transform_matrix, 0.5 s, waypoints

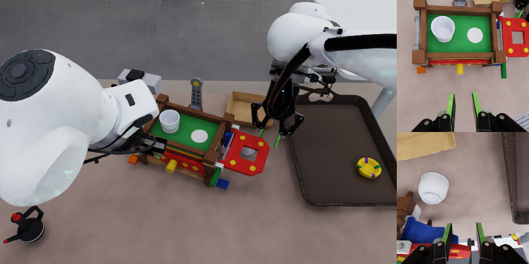R 514 -225 91, -49 18 -85, -34 -94 0, 42. L 375 61 223, 35 -24 -91, -31 -94 13, 30. Camera 12 -52 743, 63 2 -78, 3 -100 0
right matrix: 0.800 -0.342 -0.493 0.514 -0.290 -0.940 0.182 -0.225 -0.526 -0.003 -0.851 0.091; gripper: 0.042
left matrix: 0.886 -0.305 0.348 0.375 -0.232 -0.943 -0.237 0.061 0.401 0.130 -0.907 0.223; gripper: 0.030

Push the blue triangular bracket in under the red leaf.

right matrix: 0.787 -0.401 -0.470 0.546 -0.342 -0.916 0.210 -0.220 -0.514 -0.004 -0.858 0.090; gripper: 0.072
